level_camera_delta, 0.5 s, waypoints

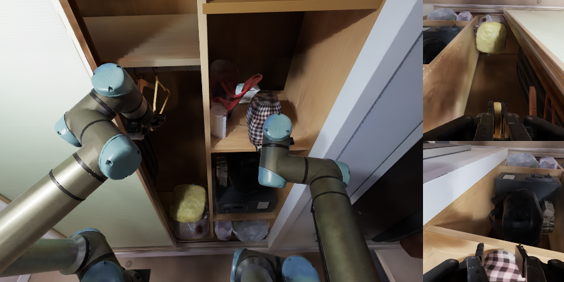R 240 637 554, 23 85 48, -96 27 -2, 43. L -224 499 548, -1 88 47, -100 0 -2, 9. Camera 1962, -2 73 69, 100 2 0

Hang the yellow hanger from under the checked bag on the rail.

R500500500500500500501 L499504564500500500491
